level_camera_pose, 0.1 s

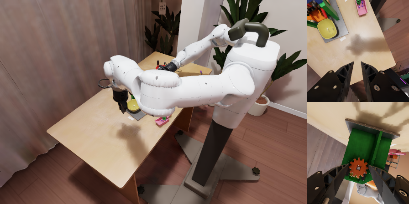R 33 724 992, -71 25 -66, 71 24 -67, 53. L -165 652 620, -7 100 1, 43 4 -90, 22. Camera 856, 0 69 72, 100 0 0
R508681498429525434571524433053 L459663405493600501543504410022

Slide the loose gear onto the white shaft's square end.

R508681498429525434571523433075
